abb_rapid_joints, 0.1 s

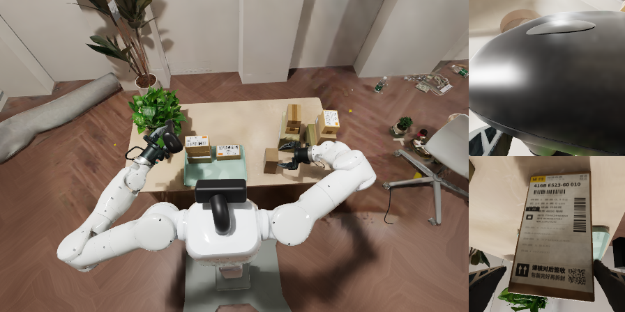R joints 18 -35 -74 -74 -100 40 -46, 431 -262 135, 25 79 -56, -97 24 -10, 81. L joints 137 -22 -116 -118 -1 -22 10, 442 257 345, 84 -54 10, -19 -45 -87, 49. Camera -199 -46 1256, 49 1 -87, 0 -100 -2
T_ROB_R: MoveAbsJ [18.5,-34.9,-74.1,-74.1,-100.0,39.7,-46.3], vmax, fine, tool0;
T_ROB_R: g_MoveTo 80.9;
T_ROB_L: MoveAbsJ [136.8,-21.6,-116.1,-118.5,-0.8,-22.3,10.1], vmax, fine, tool0;
T_ROB_L: g_MoveTo 49.4;

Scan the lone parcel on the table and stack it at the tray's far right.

T_ROB_R: MoveAbsJ [15.8,-37.1,-72.5,-71.6,-98.1,39.8,-48.5], vmax, fine, tool0;
T_ROB_R: g_MoveTo 82.0;
T_ROB_L: g_MoveTo 4.6;
